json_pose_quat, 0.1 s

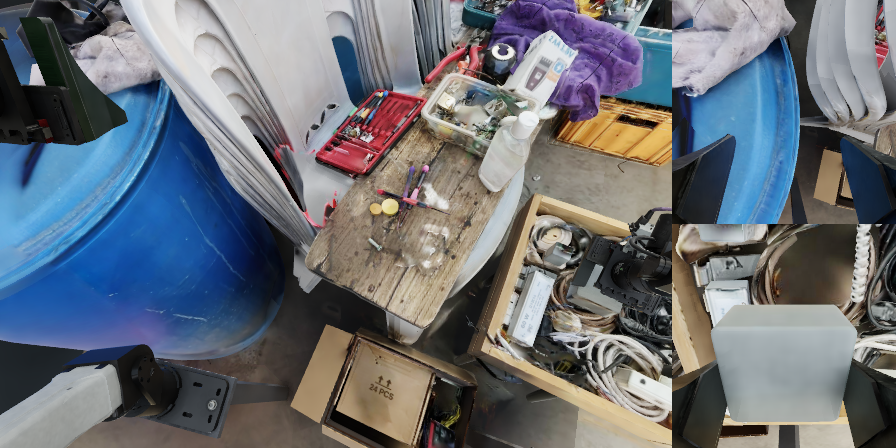R 347 -418 -189, 36 -10 -93, -31 -95 -2, 82. L 276 364 305, 82 1 -57, 1 -100 0, 87. Camera 62 0 558, 42 18 -89, 20 -97 -10
{"right": {"position": [0.347, -0.418, -0.189], "rotation": [0.021, 0.969, -0.155, 0.191], "gripper": 0.082}, "left": {"position": [0.276, 0.364, 0.305], "rotation": [0.002, -0.887, -0.007, -0.462], "gripper": 0.087}}

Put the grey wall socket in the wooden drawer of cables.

{"right": {"position": [0.370, -0.433, -0.220], "rotation": [0.031, 0.965, -0.170, 0.197], "gripper": 0.041}}
